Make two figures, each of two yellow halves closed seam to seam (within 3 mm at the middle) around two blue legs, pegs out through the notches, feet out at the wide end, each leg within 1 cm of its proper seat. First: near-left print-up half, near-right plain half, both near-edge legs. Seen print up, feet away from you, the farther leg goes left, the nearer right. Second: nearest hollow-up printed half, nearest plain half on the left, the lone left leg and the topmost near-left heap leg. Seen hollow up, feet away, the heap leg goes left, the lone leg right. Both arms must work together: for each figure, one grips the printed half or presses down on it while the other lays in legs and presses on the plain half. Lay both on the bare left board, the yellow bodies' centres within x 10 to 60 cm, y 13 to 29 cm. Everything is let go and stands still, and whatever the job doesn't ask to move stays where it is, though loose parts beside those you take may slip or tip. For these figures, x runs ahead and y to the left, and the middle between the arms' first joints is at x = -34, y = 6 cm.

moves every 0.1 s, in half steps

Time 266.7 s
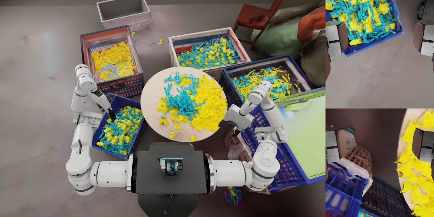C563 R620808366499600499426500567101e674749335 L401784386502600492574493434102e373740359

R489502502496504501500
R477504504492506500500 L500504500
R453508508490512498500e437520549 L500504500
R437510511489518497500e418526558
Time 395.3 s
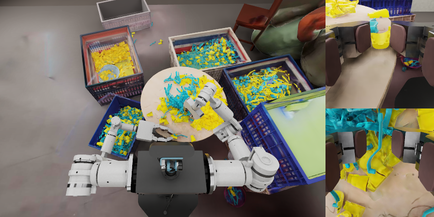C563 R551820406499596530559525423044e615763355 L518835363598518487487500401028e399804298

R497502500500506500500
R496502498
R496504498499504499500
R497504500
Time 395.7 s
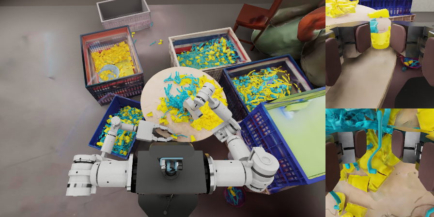C563 R551821406500596529557524421044e613763355 L518835363598518487487500401028e399804298

R497502500500504500488
R497502500500506500488
R496504498
R496504498499504499500
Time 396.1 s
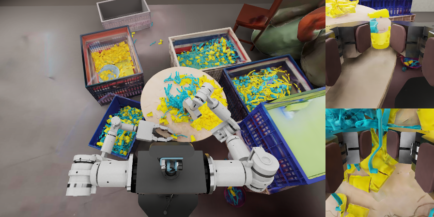C563 R550821406501596529554524419031e611763355 L518835363598518487487500401028e399804298

R497504500
R494504500499504499500
R496502498499506499500
R496502498500506500500
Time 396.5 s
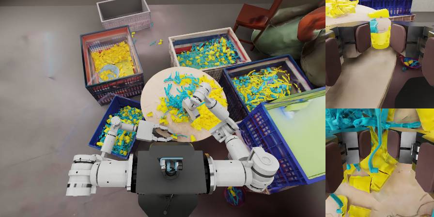C563 R549822406503596528551522417032e609762355 L518835363598518487487500401028e399804298

R497504500
R497504500500504500500
R496502498e498488507
R494502500499504499500e498488507
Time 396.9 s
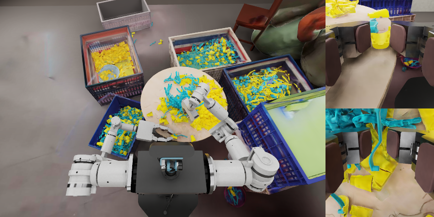C563 R548823405504596528549522416031e608762355 L518835363598518487487500401028e399804298

R496502501
R497504500499504499500
R497504500
R497504500500504500500
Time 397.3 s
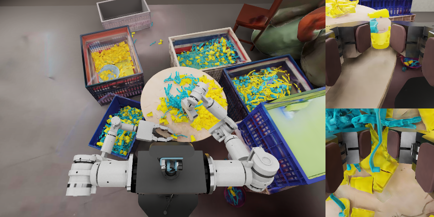C563 R548823405506596527546521414031e607761356 L518835363598518487487500401028e399804298

R497504500500506500500
R496504498
R497502500499504499500
R499504501e503490506
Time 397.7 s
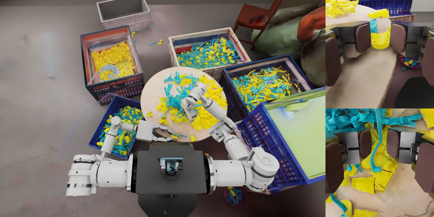C563 R547824405507596526543521412032e605761356 L518835363598518487487500401028e399804298

R499504501e507494505
R499504501
R500504500
R501504501
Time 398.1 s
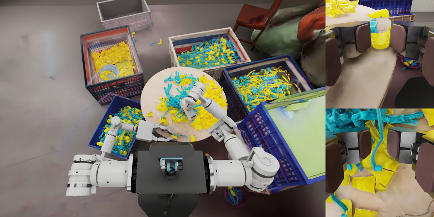C563 R547825405507596526543521412031e605760356 L518835363598518487487500401028e399804298

R501506501
R500506500
R500504500
R501504501
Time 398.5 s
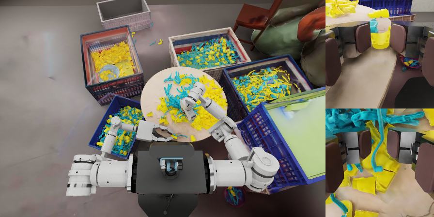C563 R547825406507596526543521412032e606760356 L518835363598518487487500401028e399804298

R501504501
R501506501
R500506503
R501504501
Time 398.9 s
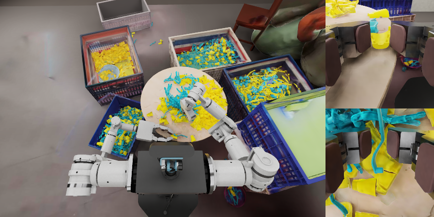C563 R547826406507596526543521412031e606761356 L518835363598518487487500401028e399804298

R500504500
R500506500
R501504501
R501504501
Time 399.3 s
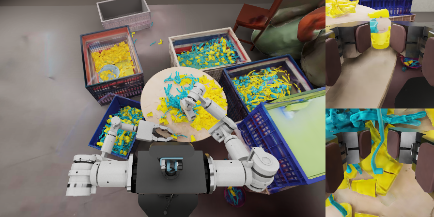C563 R547827406507596526543521412032e606761356 L518835363598518487487500401028e399804298

R501506501
R501506501
R501504501
R501504501
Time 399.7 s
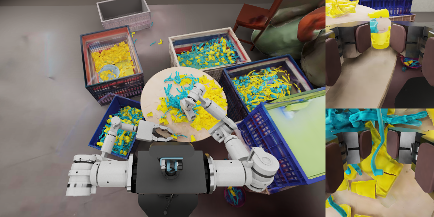C563 R547828407507596526543521412031e606761356 L518835363598518487487500401028e399804298

R501504501
hold
R500504500
R500504503e507494505
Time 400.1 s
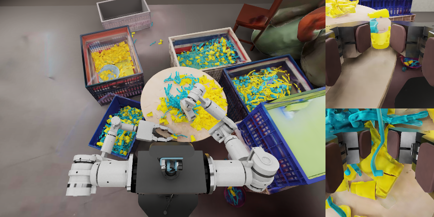C563 R547829407507596526543521412032e607762355 L518835363598518487487500401028e399804298

R501504501e507494505
R503504503
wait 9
R501500499
R500500497
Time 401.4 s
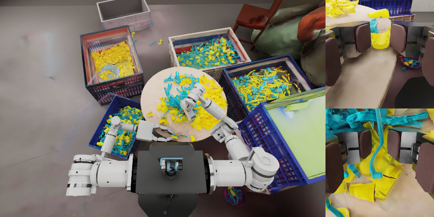C563 R548830407507596526543521412032e608761356 L518835363598518487487500401028e399804298

R500502497500500500490
R503502497500500500490
hold
R500502497
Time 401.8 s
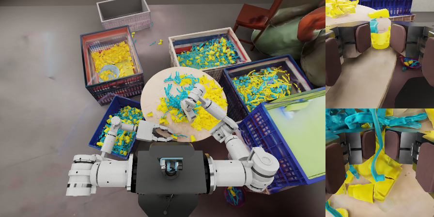C563 R548830407507596526543520412021e608761356 L518835363598518487487500401028e399804298

R500502497500500500491
R501502499500500500491
R500500500
R500498500500500500505
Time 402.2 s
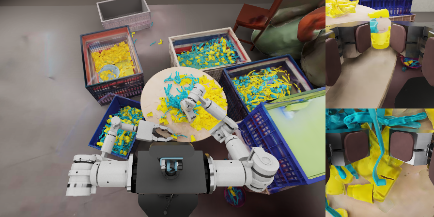C563 R548831406507596526543520412013e608762355 L518835363598518487487500401028e399804298

hold
R500498497
R502498496500500500505
hold
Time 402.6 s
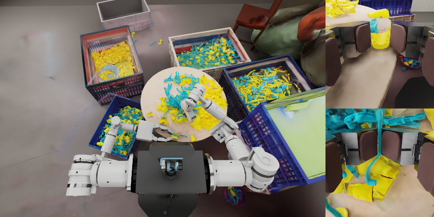C563 R548830406507596526544521412013e608762356 L518835363598518487487500401028e399804298

hold
hold
hold
hold
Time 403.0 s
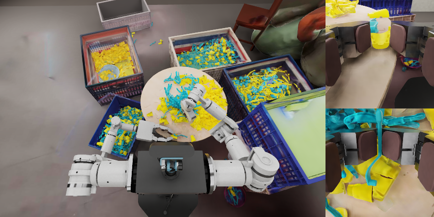C563 R548830406507596526543521412013e608762356 L518835363598518487487500401028e399804298

hold
hold
hold
hold
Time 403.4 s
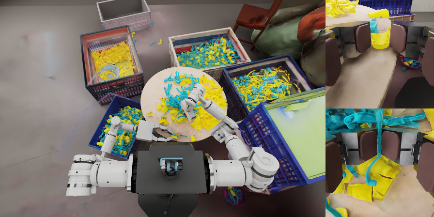C563 R548830406507596526543521412013e608761356 L518835363598518487487500401028e399804298

hold
hold
R500480500
R500458500
R497466500
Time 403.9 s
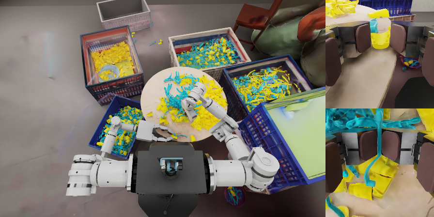C563 R549826406508596526543520412013e608760357 L518835363598518487487500401028e399804298

R497484500
R498486491
R498482483
R492492464497506503500
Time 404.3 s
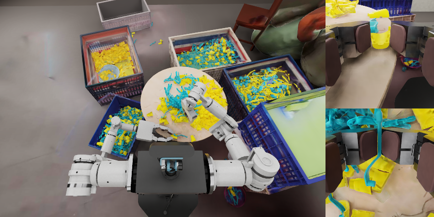C563 R549823403508596526542520411013e607759357 L518835363598518487487500401028e399804298

R487500450494510505500
R481510431490514509500
R479516417487518509500
R476514411485520511500
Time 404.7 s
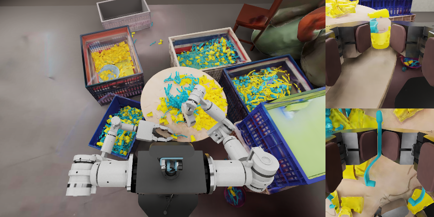C563 R545824388505598517529515406013e603764354 L518835363598518487487500401028e399804298

R475510410485522511500
R476508411485522511500
R476508411487520512500
R479510420488516511500
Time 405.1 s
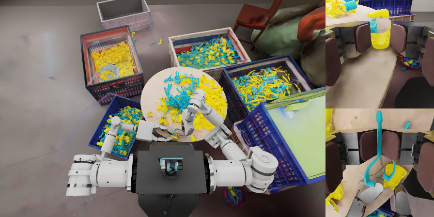C563 R541826372500600508514508401013e600770349 L518835363598518487487500401028e399804298

R481514428488514508500
R488518448491508505500
R493520466497504503500
R498516480
